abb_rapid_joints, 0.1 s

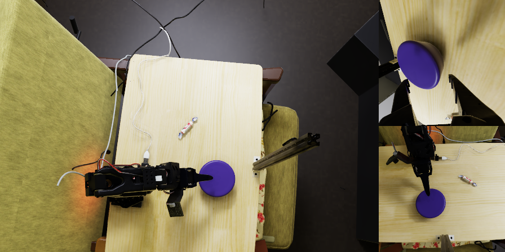R joints -12 -56 75 43 0, 31 -158 51, 7 -47 -88, -15 87 -47, 52. Camera -33 -149 1069, 19 2 -98, 9 -100 0
MoveAbsJ [-11.8,-55.5,75.2,42.7,0.1], vmax, fine, tool0;
g_MoveTo 51.9;

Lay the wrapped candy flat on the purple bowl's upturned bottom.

MoveAbsJ [-14.6,-49.4,64.1,51.1,6.9], vmax, fine, tool0;
g_MoveTo 53.0;
